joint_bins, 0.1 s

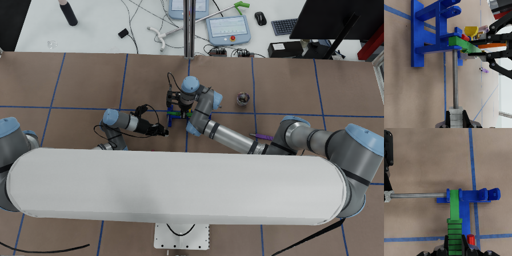R joints 36 -33 70 -81 116 -22, 536 16 104, 1 12 -99, 100 -4 1, 23. L joints -35 -118 -73 -182 -124 -96, 418 106 107, -2 -81 -58, -1 -58 82, 22. Camera -153 -25 1505, 40 -1 -92, 2 -100 1

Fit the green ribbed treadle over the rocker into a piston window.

128 128 128 128 128 128 110 128 128 128 128 128 128 1
